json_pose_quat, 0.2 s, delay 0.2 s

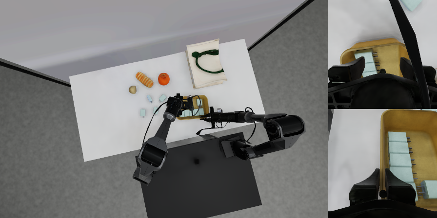R 230 -127 63, 12 78 -61, 99 -11 5, 8. L 341 17 97, 0 -19 -98, 97 -24 5, 71. Camera 291 124 895, 6 -1 -100, -20 -98 -1
{"right": {"position": [0.230, -0.127, 0.063], "rotation": [0.275, -0.662, -0.607, -0.343], "gripper": 0.008}, "left": {"position": [0.341, 0.017, 0.097], "rotation": [0.075, 0.786, 0.611, -0.058], "gripper": 0.071}}

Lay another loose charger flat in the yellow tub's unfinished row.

{"right": {"gripper": 0.002}, "left": {"position": [0.341, 0.070, 0.098], "rotation": [0.055, 0.804, 0.589, -0.051], "gripper": 0.072}}
